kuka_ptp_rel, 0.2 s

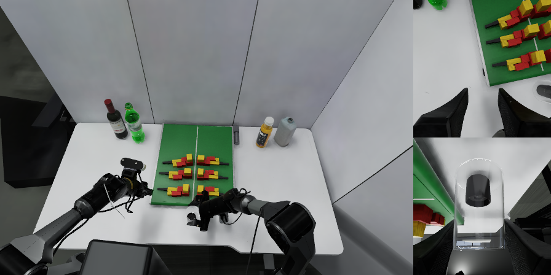R joints 40 104 -44 79 32 58, 209 3 79, -1 67 -74, -100 0 1, 61. L joints -29 72 -47 10 44 -21, 267 195 182, 40 -9 -91, -22 -97 0, 42. Camera -88 -39 1027, 57 0 -82, 4 -100 3

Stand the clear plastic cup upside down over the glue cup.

R: PTP_REL {A1 0.06, A2 -0.06, A3 0.00, A4 -0.13, A5 -0.06, A6 0.16}
R: GRIP(58.6)
L: GRIP(42.7)
